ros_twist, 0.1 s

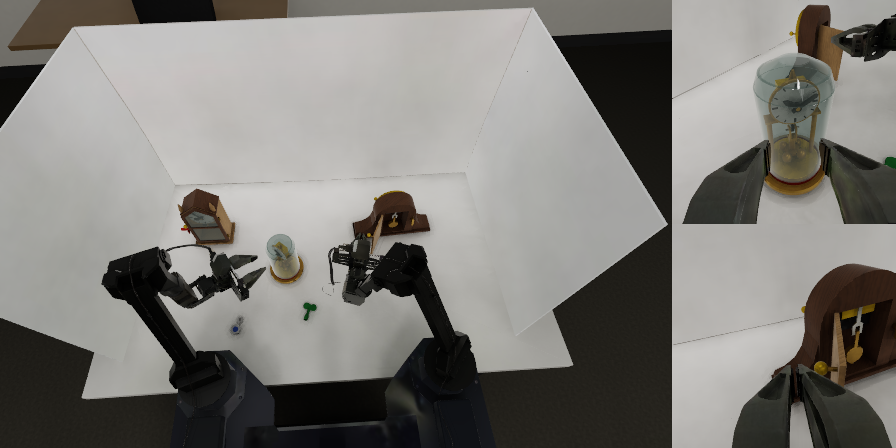R 386 -118 130, 97 -20 -16, -22 -97 -6, 0. L 313 193 132, 54 -80 -26, -83 -55 -2, 39. Camera -163 -31 1092, 53 -1 -85, -6 -100 -2

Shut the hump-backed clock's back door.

right_twist: {linear: {x: 0.071, y: -0.038, z: -0.083}, angular: {x: -0.12, y: 0.05, z: 0.09}}
right_gripper: {position: 0.000}
left_twist: {linear: {x: 0.000, y: 0.000, z: 0.000}, angular: {x: 0.00, y: 0.00, z: 0.00}}
left_gripper: {position: 0.039}
